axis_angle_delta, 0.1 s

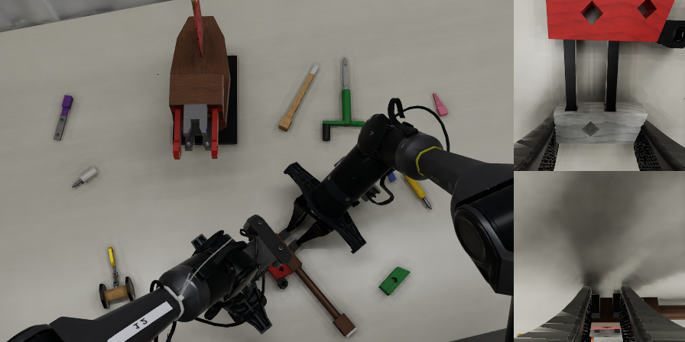R 274 -77 17, -32 55 -77, -86 -51 0, 19. L 199 37 18, 1 0 -100, -86 -50 0, 53. Camera 76 18 904, 33 -4 -94, -13 -99 0

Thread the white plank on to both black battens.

right position: 0.0 0.0 0.0; gripper: 1.8
left position: 0.3 -0.5 0.0; rotation: 0.79 0.61 -0.06 0.4; gripper: 4.2
